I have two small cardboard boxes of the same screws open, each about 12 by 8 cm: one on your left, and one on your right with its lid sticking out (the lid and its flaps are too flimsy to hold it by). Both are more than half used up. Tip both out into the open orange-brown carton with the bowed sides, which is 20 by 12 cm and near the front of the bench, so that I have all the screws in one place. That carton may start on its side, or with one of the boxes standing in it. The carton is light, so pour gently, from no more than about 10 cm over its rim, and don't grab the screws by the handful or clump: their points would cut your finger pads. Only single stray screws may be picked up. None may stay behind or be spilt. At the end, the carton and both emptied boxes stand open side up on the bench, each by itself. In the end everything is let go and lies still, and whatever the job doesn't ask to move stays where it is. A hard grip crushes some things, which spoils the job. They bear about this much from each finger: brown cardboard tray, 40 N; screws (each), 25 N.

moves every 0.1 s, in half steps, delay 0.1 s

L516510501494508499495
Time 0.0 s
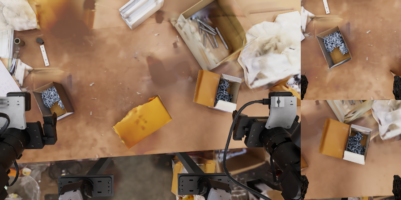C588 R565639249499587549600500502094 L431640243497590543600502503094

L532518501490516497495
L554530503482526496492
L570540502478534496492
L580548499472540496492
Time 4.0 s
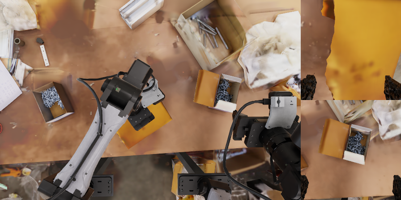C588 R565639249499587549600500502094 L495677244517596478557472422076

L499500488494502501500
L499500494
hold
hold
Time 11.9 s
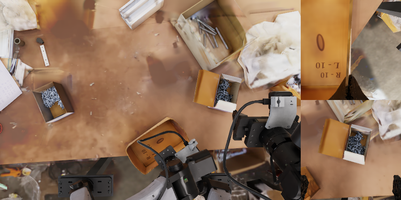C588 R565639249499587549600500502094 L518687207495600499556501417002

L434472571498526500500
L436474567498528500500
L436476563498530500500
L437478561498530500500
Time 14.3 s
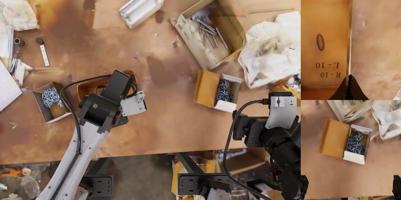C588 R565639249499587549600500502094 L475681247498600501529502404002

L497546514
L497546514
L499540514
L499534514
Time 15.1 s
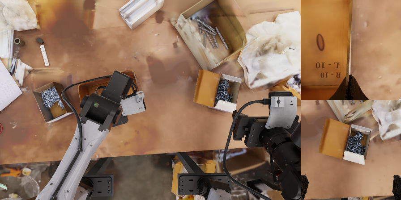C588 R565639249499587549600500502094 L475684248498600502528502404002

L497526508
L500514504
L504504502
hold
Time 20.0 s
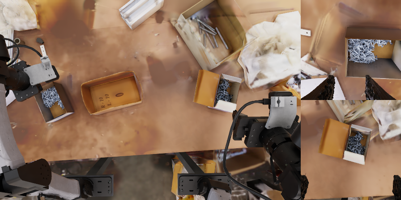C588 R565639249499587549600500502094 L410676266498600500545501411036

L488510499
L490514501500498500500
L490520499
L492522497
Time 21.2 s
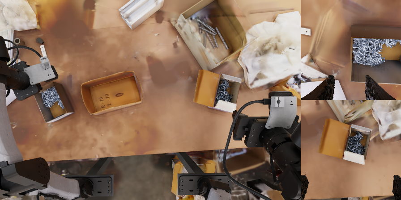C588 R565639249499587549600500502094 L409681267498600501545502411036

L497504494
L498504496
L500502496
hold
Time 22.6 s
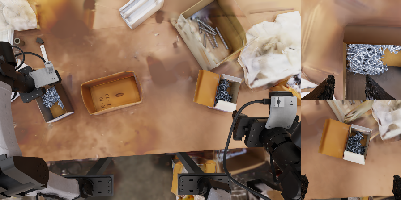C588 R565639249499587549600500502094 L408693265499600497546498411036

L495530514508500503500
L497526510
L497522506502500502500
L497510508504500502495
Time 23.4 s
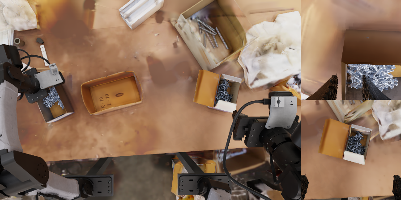C588 R565639249499587549600500502094 L408699265499600498546499411025

L498496504502500502492
L498496504502500502492
L498496504502500502492
L498496504502500502493
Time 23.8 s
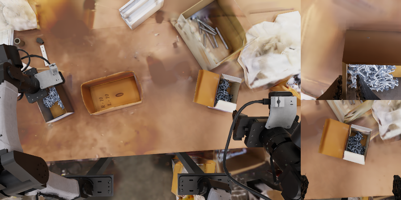C588 R565639249499587549600500502094 L408699265499600499546499411014

L498496504502500502494
L498496502502500502495
L500496500500500500495
L500496498498500500495
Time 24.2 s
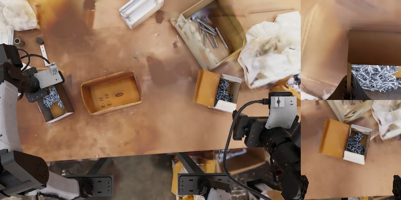C588 R565639249499587549600500502094 L408699266498600500546501411003

L502496496
L502496496
L502496496
L505486486494500497506
L508474477490500497500
L508458479490500497500
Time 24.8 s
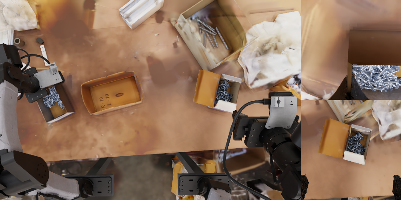C588 R565639249499587549600500502094 L408698265499600498546499411003

L505444486
L500440500502500500500
L497448510506500503500
L500464504
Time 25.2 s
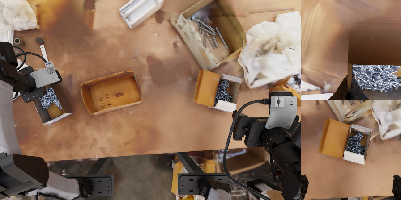C588 R565639249499587549600500502094 L408692266498600499546499411003

L502474500
L502482496
L502484496
L502484496
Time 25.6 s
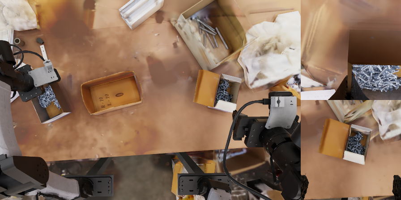C588 R565639249499587549600500502094 L407690266498600499546500411003

L502484498
L502486500
L502488502
L500488502
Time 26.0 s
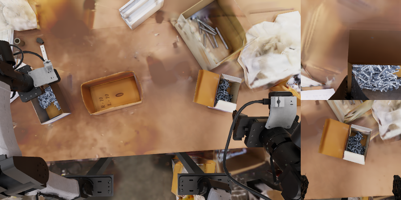C588 R565639249499587549600500502094 L408690265498600498546499411003

L500490502
L500490500
L500492500
L500492500
L500492500
L500492500
L500494500
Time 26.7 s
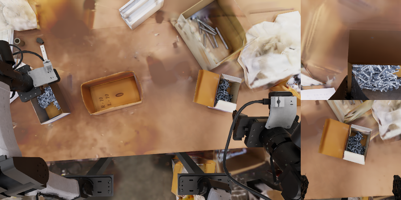C588 R565639249499587549600500502094 L408689266498600499546500411003

hold
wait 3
L508482505506502501500
L513460511512504503500
L522426520522508506500
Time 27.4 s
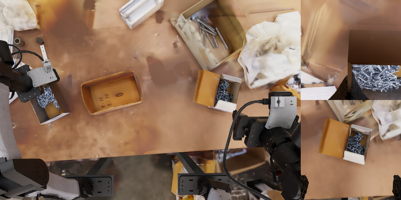C588 R565639249499587549600500502094 L408687266497600501546502411003

L534400529529510509500
L543380538539514509500
L546370544545514512500
L550376550549514512500
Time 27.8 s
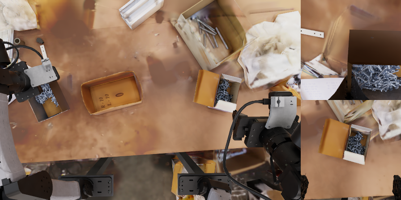C588 R565639249499587549600500502094 L413670269492598518539519410003

L553382559553512513500
L560398573557512513500
L562408590563510514500
L561424602565508512500
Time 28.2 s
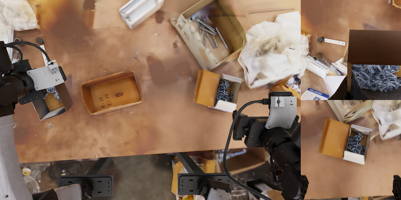C588 R565639249499587549600500502094 L424654272490592538529539413003

L561442604563506510500
L554454599558504507500
L560462594556504507500
L568460590560506505500
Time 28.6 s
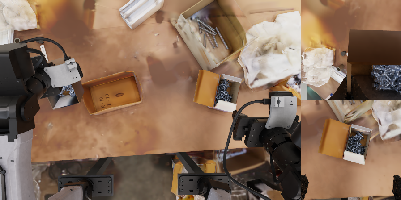C588 R565639249499587549600500502094 L435652279490584553522554419003

L571456584560506503500
L564454578560506501500
L554454573558504501500
L542456566552502501500
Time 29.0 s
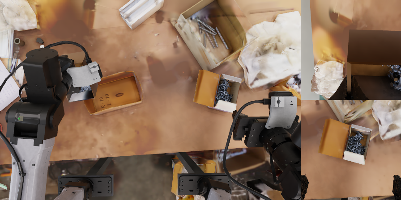C588 R565639249499587549600500502094 L446654282492577564515564425003

L537456561548500498500
L527450561547498496500
L521450556545498496500
L520450552543498496500
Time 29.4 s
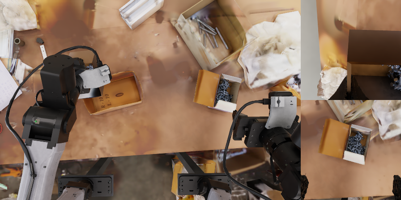C588 R565639249499587549600500502094 L451656283493573568512568428003

L522450550541498495500
L524452548541500495500
L524452546541500493500
L524454546541500493500
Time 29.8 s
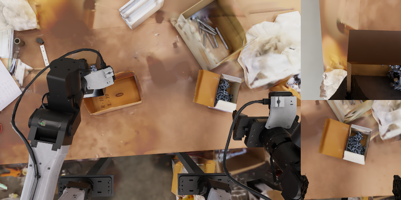C588 R565639249499587549600500502094 L453657283493571570510571430003

L518450548539498493500
L516444550539498493500
L512444549537498493500
L510446549535496493500
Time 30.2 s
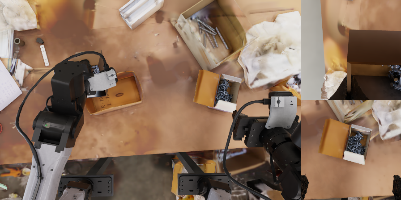C588 R565639249499587549600500502094 L454658283494569572510572431003

L510446547535496493500
L510446547533496493500
L508448545533498495500
L508450541531498495500
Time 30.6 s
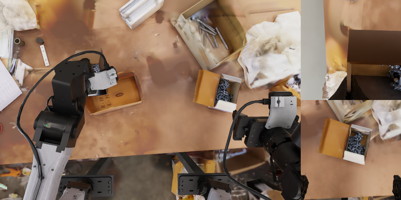C588 R565639249499587549600500502094 L455657284493567574511574434003

L507456539527498494500
L507458533524500496500
L506464529520500496500
L504470522516500497500
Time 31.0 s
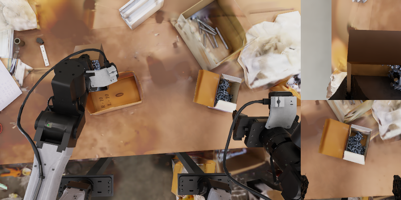C588 R565639249499587549600500502094 L455654287493562578512578439003

L503478516512500497500
L501484510508500499500
L501490506
L500496502
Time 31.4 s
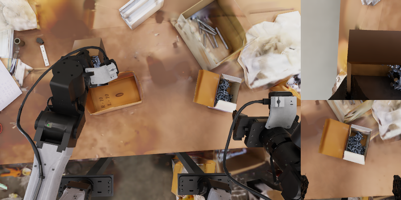C588 R565639249499587549600500502094 L455652289494558581513581443003

hold
hold
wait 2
L512488505514502501500
L525476512530504501500
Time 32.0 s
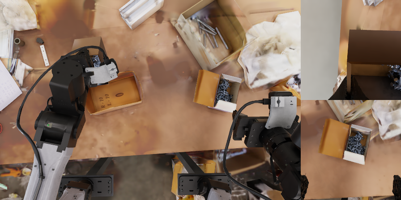C588 R565639249499587549600500502094 L455651289494557582513582444003

L540474505544506502500
L548468500552508503500
L547462494556510503500
L543454492558510503500
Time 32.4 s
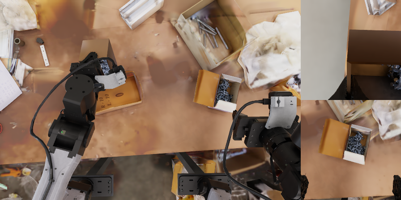C588 R565639249499587549600500502094 L463655287498544590510590457003

L535444487562508501500
L532440481564508502500
L526434476564508500500
L521430472564508500500
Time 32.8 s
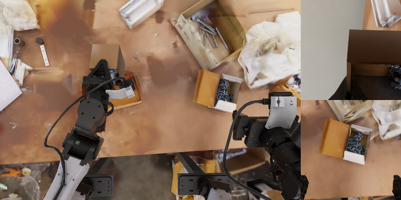C588 R565639249499587549600500502094 L469657282503524597506597476003

L515424469564508500500
L513422465564508500500
L509424463562508499500
L507428462558508499500
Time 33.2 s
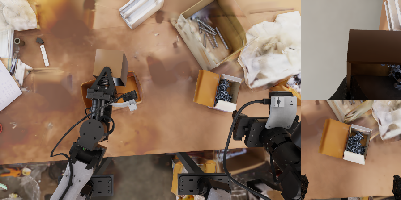C588 R565639249499587549600500502094 L471655277508503600505600497003

L505432464554508499500
L505438468548508498500
L508448473544510500500
L510462475538512503500
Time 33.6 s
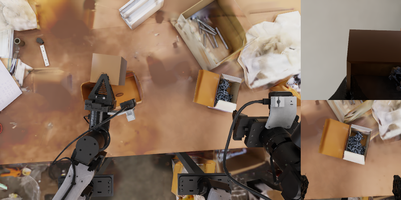C588 R565639249499587549600500502094 L470649272508482598506598517003

L512474477532512505500
L512484479526512506500
L512486483523510508500
L509500487519510510500
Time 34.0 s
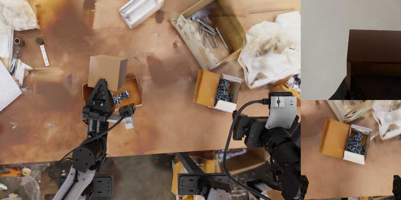C588 R565639249499587549600500502094 L470642268511466593509594533003

L509510491513508511500
L505512492511508511500
L503504494511506511500
L499496492513506509500
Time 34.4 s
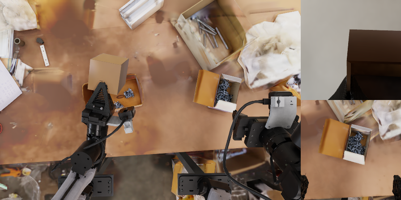C588 R565639249499587549600500502094 L470642267514462591509592537003

L495484490515506507500
L493474485518508506500
L488462481522508504500
L486450475524508502500
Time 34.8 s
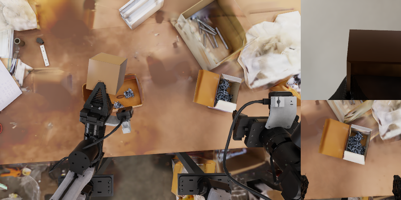C588 R565639249499587549600500502094 L469641267517460590508592539003

L481442470526506498500
L479442468526504498500
L486460477520504498500
L493478485514504499500
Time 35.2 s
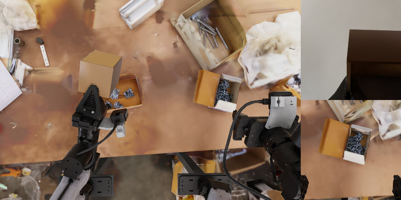C588 R565639249499587549600500502094 L466632264516451586509587548003

L501492492508506501500
L500498496506504503500
L500500500502504504500
L501504506496502504500
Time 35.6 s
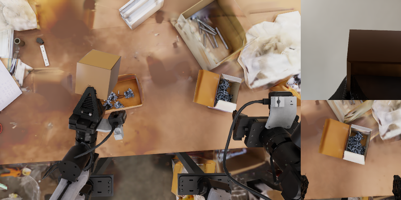C588 R565639249499587549600500502094 L465631263517449584510586550003

L503504508492502503500
L505506512490502503500
L506516521486502505500
L508530529481502506500
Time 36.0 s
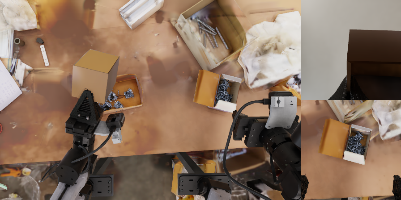C588 R565639249499587549600500502094 L465627260517444581511583555003

L509534531479500506500
L509536531479500506500
L509536531479500506500
L509536533479500506500
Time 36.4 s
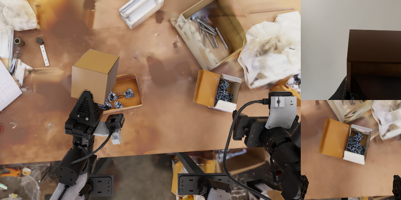C588 R565639249499587549600500502094 L465626260517444581511583555003

L509538533477500506500
L509542531477500506500
L508544527479500506500
L506536521484500505500
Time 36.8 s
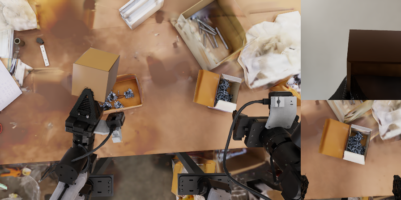C588 R565639249499587549600500502094 L465627262518447583510585552003

L505528516488500503500
L503522512490500503500
L501514508494500501500
L500508504
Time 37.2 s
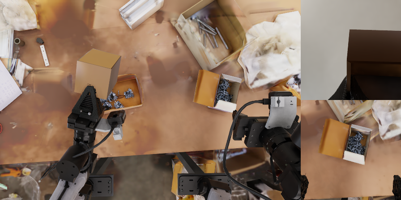C588 R565639249499587549600500502094 L466631264519452586509588547003

hold
hold
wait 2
L497522506498494498500
L497546514494488495500
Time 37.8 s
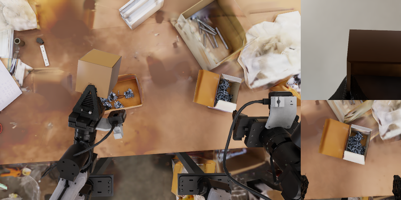C588 R565639249499587549600500502094 L466632264519453586509588546003

L502570522484486497500
L504576522476484498500
L505568516476486500500
L504570524466486503500
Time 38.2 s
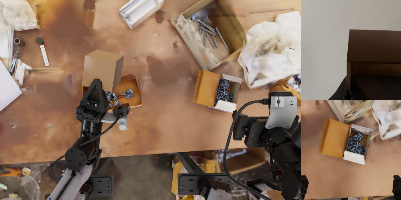C588 R565639249499587549600500502094 L467642269514462592508593537003

L505584535453486506500
L506576543445486505500
L504558545444486501500
L499534538448486499500
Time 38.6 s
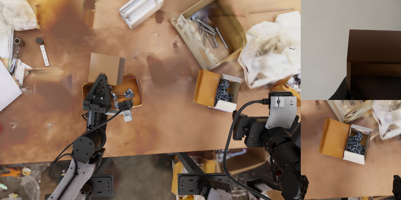C588 R565639249499587549600500502094 L468654276510486599503599514003

L493524530452486498500
L488526523452488500500
L484528519452488500500
L479522516452488500500
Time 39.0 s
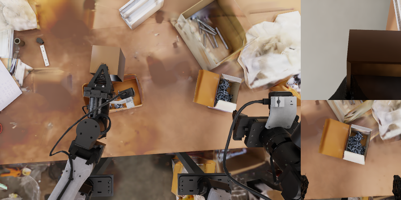C588 R565639249499587549600500502094 L469656281505508600504600492003

L473512514452486498500
L463506511452486498500
L459506507452486498500
L456514502448488499500
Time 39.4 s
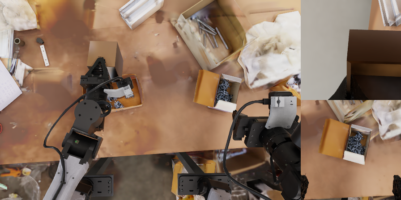C588 R565639249499587549600500502094 L464653286499528596507596473003

L456524498446488499500
L454532494442490499500
L451536488440492499500
L442532477438492497500
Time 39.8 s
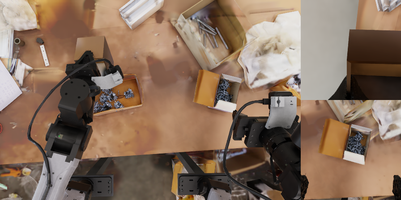C588 R565639249499587549600500502094 L456650288493547588511588454003

L438528471438494495500
L431528458436494494500
L428532448436494492500
L454538448448496494500
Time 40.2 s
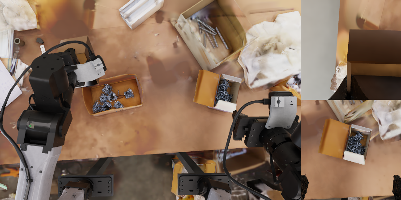C588 R565639249499587549600500502094 L443647288489566574518575436003

L457544442450498494500
L453544438448498494500
L452534448456498494500
R511514513502504500495 L445536445456498494500
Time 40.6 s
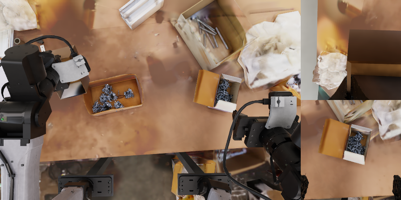C588 R565639249499587549600500502094 L433649283487579560526561425003

R520526528502508498495 L447546439455500492500
R521530532502510498492 L457544446459502492500
R533542541504514498492 L457558446457500492500
R540556548504518498492 L463566445455500490500
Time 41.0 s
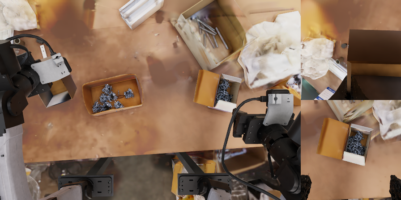C588 R566643251499587549600500501084 L423653277487588546532548418003

R542558544502520498492 L468562451459500490500
R544560548502520496492 L470570453459500490500
R546562550502520496492 L476576456461500489500
R548566548502520496492 L478578458461500487500
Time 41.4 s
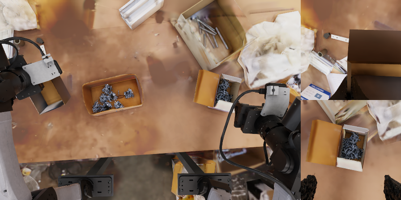C588 R570654256502588547600501494073 L416661274488594532538534414003

R546572544500520496492 L478586458461498487500
R545572542500520496492 L480592458461498487500
R543574540500518496492 L484596458459498484500
R535552531502514496492 L495576459465502487500
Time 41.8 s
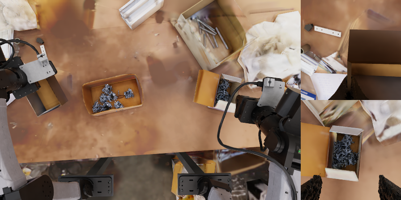C588 R574666260505590543599500487061 L409672273490597520544523413003

R532550529502514496492 L502578456467504487500
R530546527502512496492 L506572456469504487500
R528554525500512498492 L504574456469504487500
R528554521498510498492 L501576460471504487500
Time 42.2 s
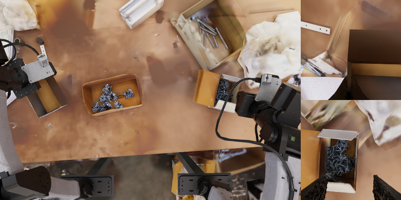C588 R577673263507590542599500484049 L407680271492599512547514413003

R525538516498510498492 L505564462475504488500
R521530516500508496492 L511552467479506490500
R519528516500508496492 L515546471483506490500
R517532512498506498492 L517546469483508490500
